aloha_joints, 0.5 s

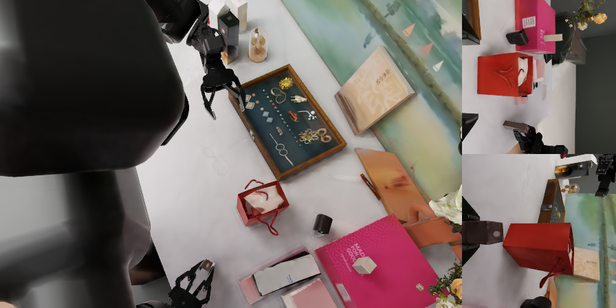R joints 46 -29 26 -71 1 -57 -1, 96 -147 62, 75 60 -26, 62 -78 0, 23. L joints 114 107 54 -94 49 -42 -40, 285 194 218, -2 -94 -34, -100 2 1, 74. Camera 150 -193 936, 13 36 -93, 94 -34 0
[1.982, 1.874, 0.949, -1.637, 0.855, -0.730, -0.701, 0.69, 0.801, -0.510, 0.461, -1.245, 0.019, -0.990, -0.009, 0.21]

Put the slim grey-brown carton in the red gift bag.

[1.982, 1.874, 0.949, -1.637, 0.855, -0.730, -0.701, 0.71, 1.156, -0.702, 0.343, -1.960, -0.073, -0.460, -0.124, 0.10]
